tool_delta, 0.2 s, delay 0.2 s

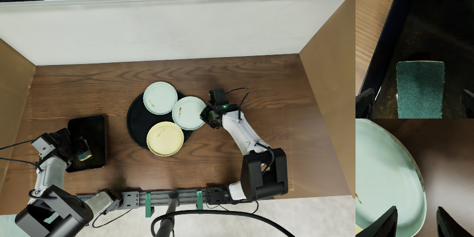R 134 791 275, -19 96 22, 79 28 -54, 37. L -484 805 142, -23 90 38, 87 1 49, 78. Camera 872, -1 94 33, 100 1 0

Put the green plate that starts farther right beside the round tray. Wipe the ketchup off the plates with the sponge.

R491510528498497499494 L471503533499496498500
